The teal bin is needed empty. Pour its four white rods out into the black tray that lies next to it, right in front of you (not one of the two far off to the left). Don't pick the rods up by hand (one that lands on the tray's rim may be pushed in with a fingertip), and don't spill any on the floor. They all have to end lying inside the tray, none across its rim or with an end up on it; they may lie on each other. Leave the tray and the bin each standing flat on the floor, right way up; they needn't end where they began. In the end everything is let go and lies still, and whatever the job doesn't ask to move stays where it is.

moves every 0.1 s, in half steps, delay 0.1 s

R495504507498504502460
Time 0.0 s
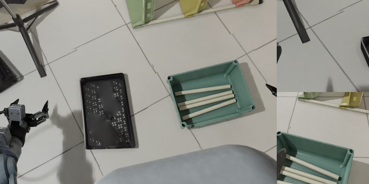C574 R606705324454559566583502556102e622656185 L406741316505555583600500494102e432686167

R487508514494510501460 L498498500
R464520530487522504468 L496498499
R448528543481534505488 L494496499
R432534549479538506500e524518547 L490496498
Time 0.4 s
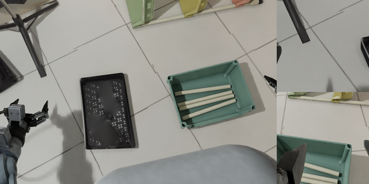C574 R604710328463564567590507543062e623658188 L406741316505555583600500494102e431686167

R427534554479540506500e576466577 L489496496
R429554542471540505500 L487496496
R429568534467544504500e571494635 L487496496
R427574534465548504500e534544648 L485494495
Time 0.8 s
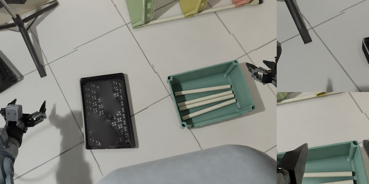C574 R594716338479572566598516513060e631659202 L404740315505555583600500494102e431686167

R427574536464550506500e500580658 L485494495
R426574538464550506500e473596664 L482494497
R430572540466550506500e449598661 L483494495e482490497
R434566539470548507500e431590644 L481494494e480488496
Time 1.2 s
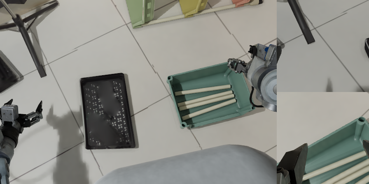C574 R583730343497585552595518475060e630671227 L401738315505555583600500494102e429685167

R441560536475542506500 L481494494
R454560530475542506500 L482494497
R457560527474544508500e425540600 L482492497
R465560524475544506500e493470629 L483494495
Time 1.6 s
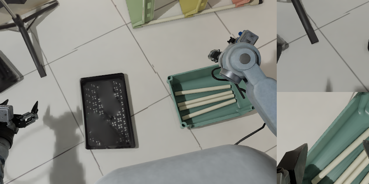C574 R572743348507594533580514442060e615686251 L398737314505555583600500494102e426683166

R473558524473544503500 L483494495
R490558521474544499500 L485494495
R489558518473544501500 L485494495
R492556513473544501500e468466590 L487496496
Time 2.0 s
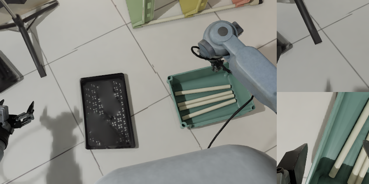C574 R564755352510599510556503417060e612679274 L396735314505555583600500494102e425682166

R496552511473544501500e460474576 L487496496
R502544511478538500500 L489498496e486490498
R505536507482532501500 L491498496e484488497
R504524503487522502500 L494500497
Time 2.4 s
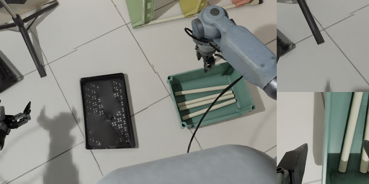C574 R562765353507599490531488406060e605675287 L393734313505555584600500494102e424681166

R506516503492516501500
R502506500496508499500e501482518
Re506482513
R508498503
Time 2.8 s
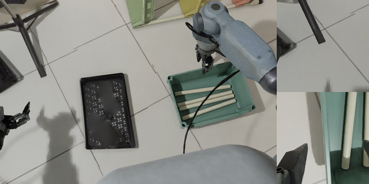C574 R562767353505599484522483404060e602674291 L393734313505555583600500494102e423681166

hold
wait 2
R501510506
R503522509
R506546503500500500491
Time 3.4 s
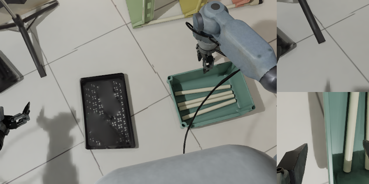C574 R563769355506599485522484404060e602674292 L393734313505555583600500494102e423681166

R511564498498500500491e482506507
R514568488496500499472e483506505
R516558491498500498476
R509540494500500500460
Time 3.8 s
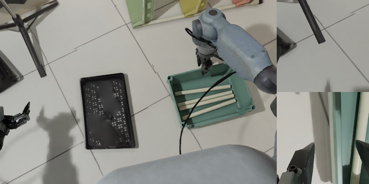C574 R564780355506599485522484404039e598675292 L393734313505555583600500494102e423681166

R504528489498500500466
R503514492498500500478
R499506496
R498506498
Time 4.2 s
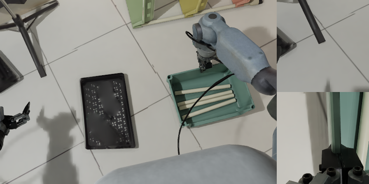C574 R565784354506599485522484404002e597676292 L393734313505555583600500494102e423681166

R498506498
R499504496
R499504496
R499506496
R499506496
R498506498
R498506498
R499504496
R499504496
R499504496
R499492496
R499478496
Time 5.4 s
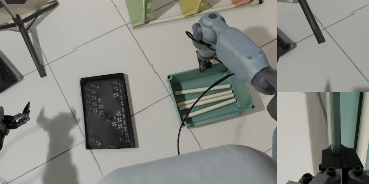C574 R565784354506599485522484404002e597676292 L393734313505555583600500494102e423681166

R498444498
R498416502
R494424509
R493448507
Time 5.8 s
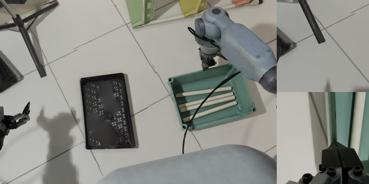C574 R566773353506598484522483404001e602673292 L393734313505555583600500494102e423681166

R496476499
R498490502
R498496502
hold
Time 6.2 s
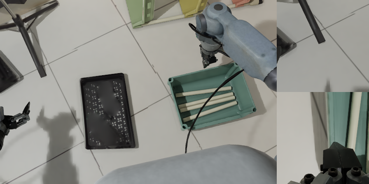C574 R565768354506599484522484404000e604671292 L393734313505555583600500494102e423681166

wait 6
R500500500500500500540
R500500500500500500540
R500500500500500500536
R500500500500500500517
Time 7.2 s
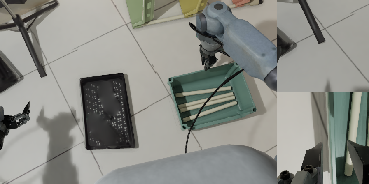C574 R565768354506599484522484404033e604671292 L393734313505555583600500494102e423681166

R500500500500500500506
hold
hold
hold
